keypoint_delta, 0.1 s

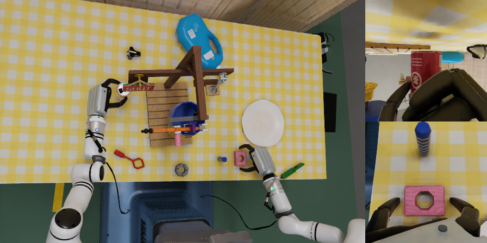R 517 1015 -45, -49 87 -1, -1 0 100, 79, tips -6 52 135, -6 146 142, -14 89 85, -32 88 81, -51 93 79. L 20 953 200, 89 26 37, -39 1 92, 47, tips 13 63 135, 15 131 142, 20 86 84, 37 87 77, 56 94 73. Camera 1032, 25 96 10, 97 -25 0

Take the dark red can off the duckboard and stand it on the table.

R500500500500500493500500507t500501500i500499500 L499506502518499457481500544t500500500
